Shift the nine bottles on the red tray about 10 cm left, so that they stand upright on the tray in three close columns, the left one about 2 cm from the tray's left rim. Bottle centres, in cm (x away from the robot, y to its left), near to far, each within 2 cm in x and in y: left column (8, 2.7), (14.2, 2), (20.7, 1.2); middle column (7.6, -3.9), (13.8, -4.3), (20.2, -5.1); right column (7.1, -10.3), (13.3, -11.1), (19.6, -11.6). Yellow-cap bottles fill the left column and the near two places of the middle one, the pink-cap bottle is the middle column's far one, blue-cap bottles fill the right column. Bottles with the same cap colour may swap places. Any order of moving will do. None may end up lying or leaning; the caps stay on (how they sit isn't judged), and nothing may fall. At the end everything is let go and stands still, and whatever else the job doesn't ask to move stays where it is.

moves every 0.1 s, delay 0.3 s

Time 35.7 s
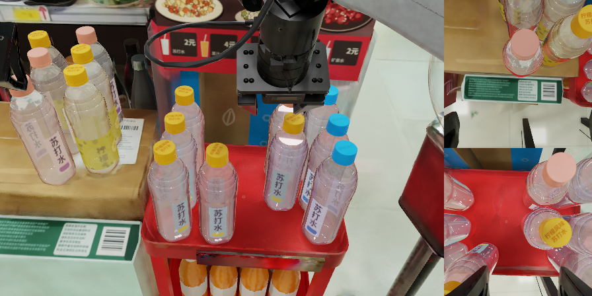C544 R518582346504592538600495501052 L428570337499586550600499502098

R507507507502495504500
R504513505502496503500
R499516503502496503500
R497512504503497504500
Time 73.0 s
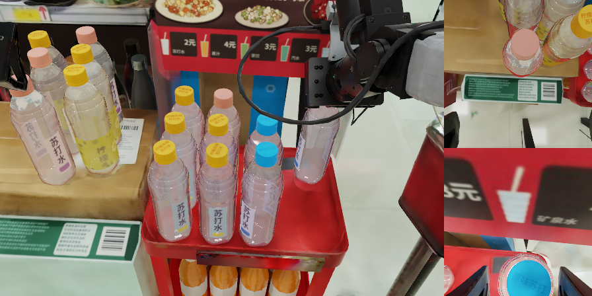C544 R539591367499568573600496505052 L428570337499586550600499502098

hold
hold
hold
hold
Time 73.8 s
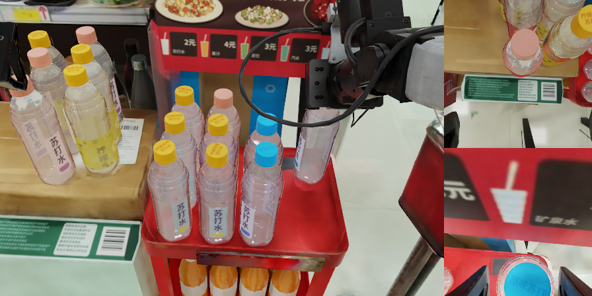C544 R540592368498568574600497505052 L428570337499586550600499502098

R500501499499500500489
R500501499499500500489
R500501499499500500489
R499482505505500500490
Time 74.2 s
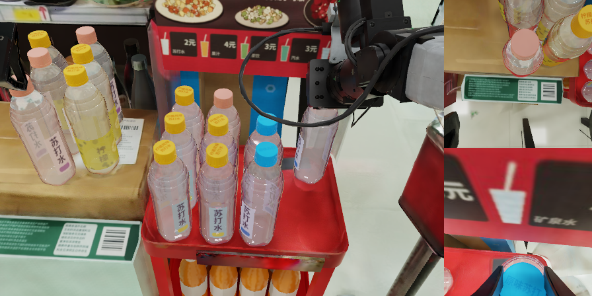C544 R540592368498568574600497505029 L428570337499586550600499502098

R499464511511500501490
R492458511512501502490
R484451511513501502490
R470452511513501503490
R459454511514501503490
R466458511513502504490
R468462510513504504490
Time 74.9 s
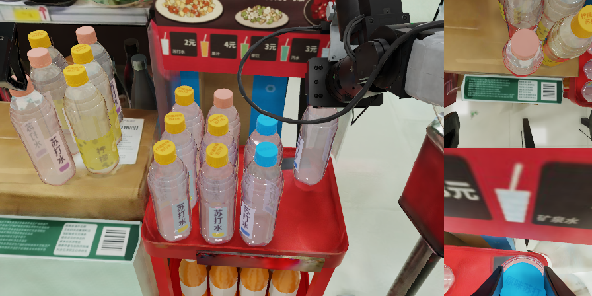C544 R537590367498569573600497505029 L428570337499586550600499502098

R468463510512506504490
R469461511513506503490
R465461510513505504490
R468462510514505505490
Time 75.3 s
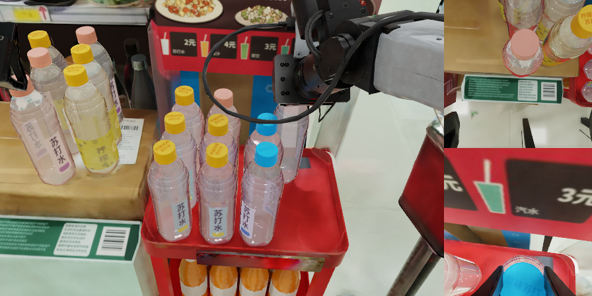C544 R525590366497569572600497508029 L428570337499586550600499502098

R480471511514506505490
R490479512513506505490
R498476514514506505490
R501480512511505503490
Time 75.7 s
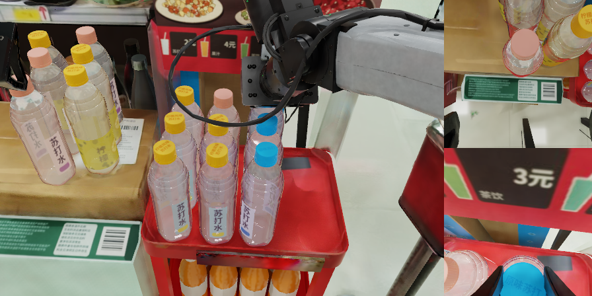C544 R515590366496569572600497509029 L428570337499586550600499502098

R501482509509504502490
R502486507507503501490
R502489505505503501490
R502491504504503500490
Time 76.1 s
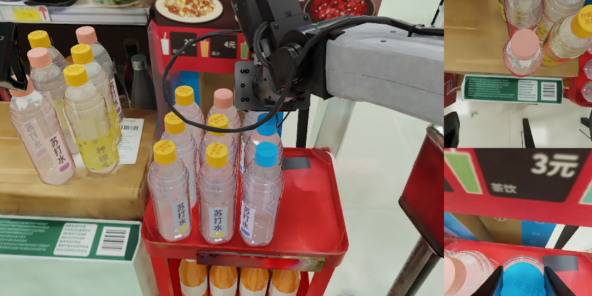C544 R514592366496568573600498507029 L428570337499586550600499502098

R502494502503502500490
R502497501502502499490
R503499500501502499490
R503500500
R503500500
R503500500
R503500500
R503500500
R503500500
R502500499
R502500499
R502500499
R503500499
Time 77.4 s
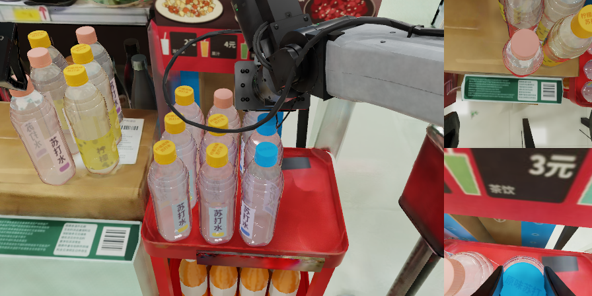C544 R514592366497568573600498506029 L428570337499586550600499502098

R502500499
hold
hold
hold
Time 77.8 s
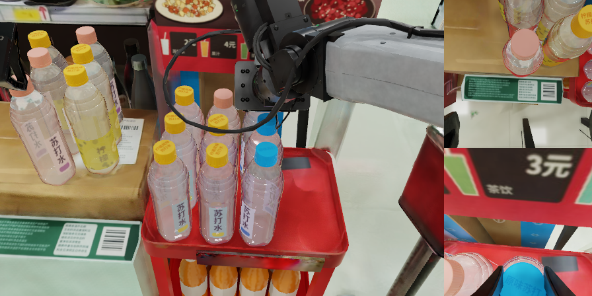C544 R514592366497568574600498506029 L428570337499586550600499502098

hold
R501500499499500499524
R501500499499500499524
R500499499499499500517
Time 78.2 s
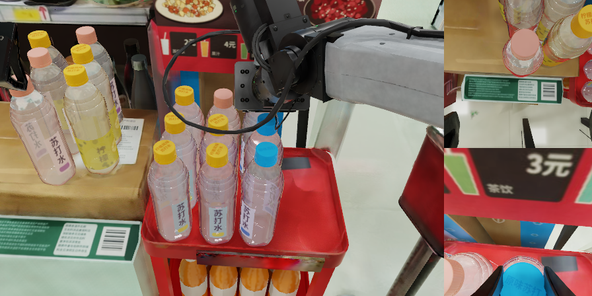C544 R514592366498568574600498505029 L428570337499586550600499502098

R497498501
R496498501
R496497501
R496483500498498502500
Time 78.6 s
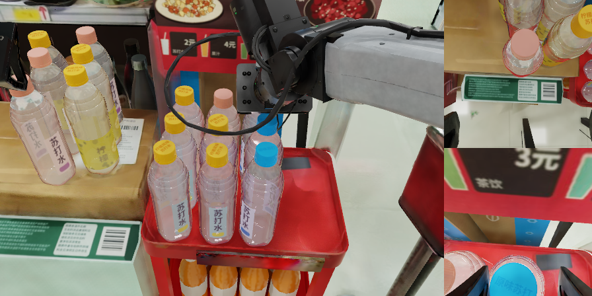C544 R515593365501568573600495504052 L428570337499586550600499502098

R497469499495499502500
R497456495493499502500
R498454490492500501500
R501473473489500500500
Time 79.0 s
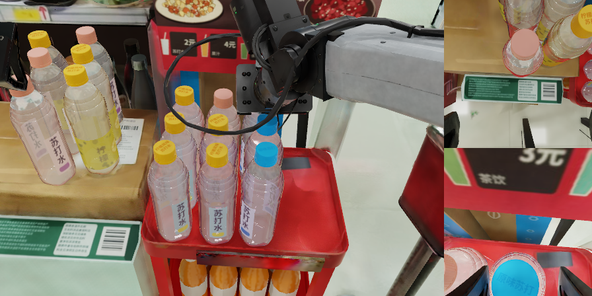C544 R515589365499570572600496505052 L428570337499586550600499502098

R503488460487501499500
R503497453486501498500
R500494462491500500500
R500485468495501502500
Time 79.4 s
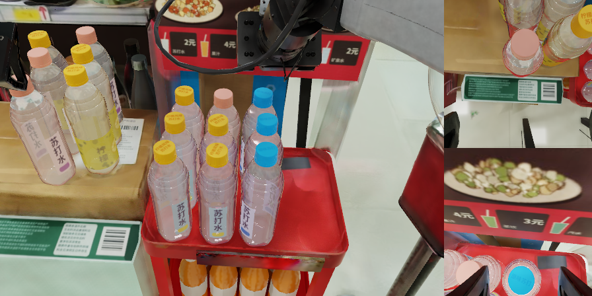C544 R515576362499573569600497505052 L428570337499586550600499502098

R501484472496502502500
R499484473496501502500
R499486476497501502500
R501488479497501502500
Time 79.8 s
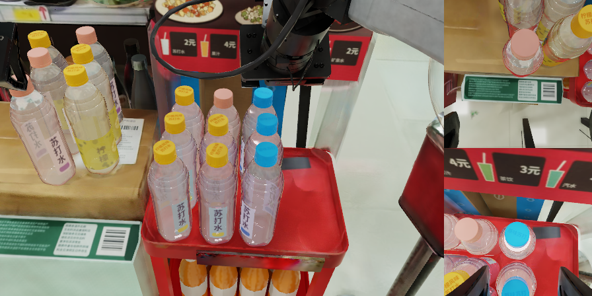C544 R515575352500579561600495506052 L428570337499586550600499502098

R501489482498502502500
R499488484498501502500
R498488485499501503500
R499488486499501503500
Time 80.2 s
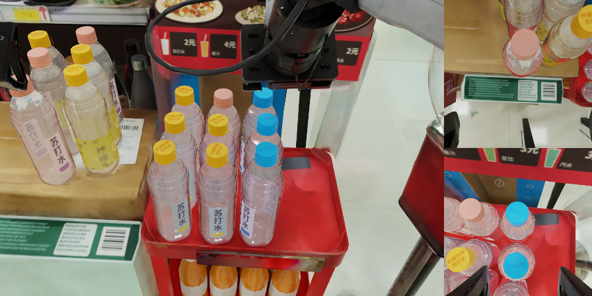C544 R516573347500582558600495506052 L428570337499586550600499502098

R499489486499501503500
R498489488
R497490490
R498490493
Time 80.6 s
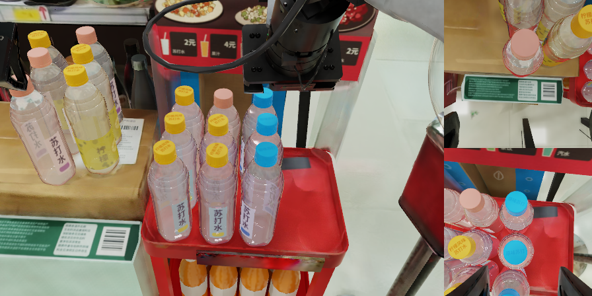C544 R516572344501583555600495506052 L428570337499586550600499502098

R498490495
R498490496501500503500
R497490496501500503500
R497491496501500503500
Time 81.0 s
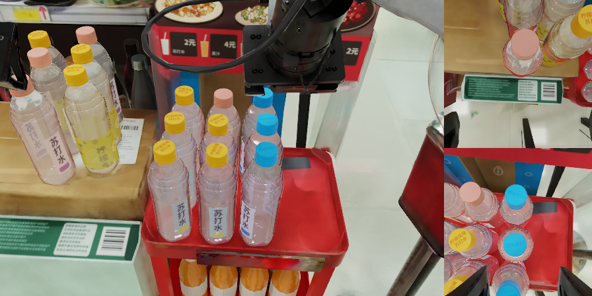C544 R516572342501584554600495506052 L428570337499586550600499502098

R498493497
R498496498
R499498499
hold
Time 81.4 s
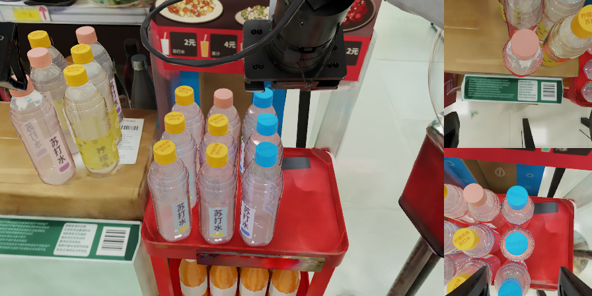C544 R515570342499584555600497506052 L428570337499586550600499502098

hold
hold
hold
hold
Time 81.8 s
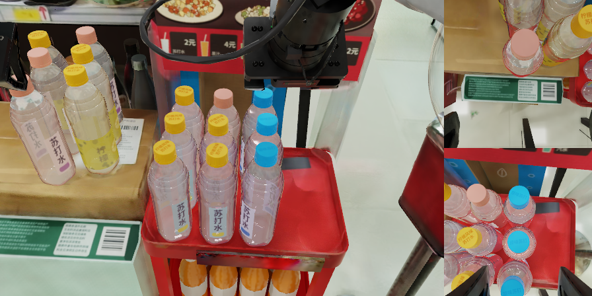C544 R515569341499584555600498506052 L428570337499586550600499502098

hold
hold
hold
hold
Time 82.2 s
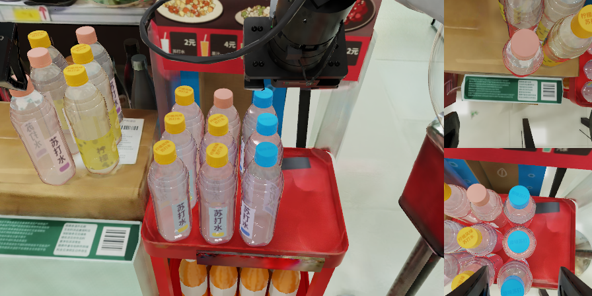C544 R515569341499584555600498506052 L428570337499586550600499502098

hold
hold
hold
hold
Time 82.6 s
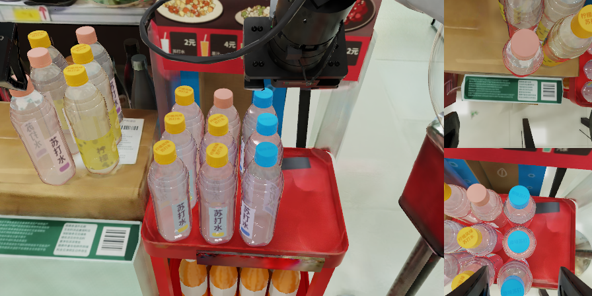C544 R515569341499584555600498506052 L428570337499586550600499502098

hold
hold
hold
hold
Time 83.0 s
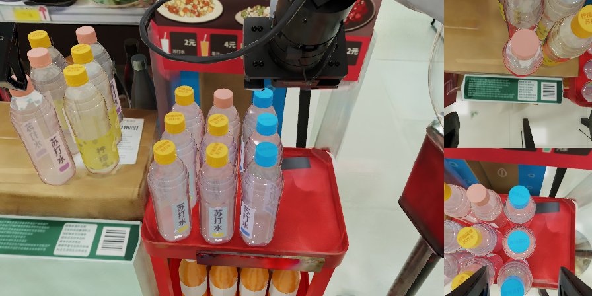C544 R515569341499584555600498506052 L428570337499586550600499502098

done
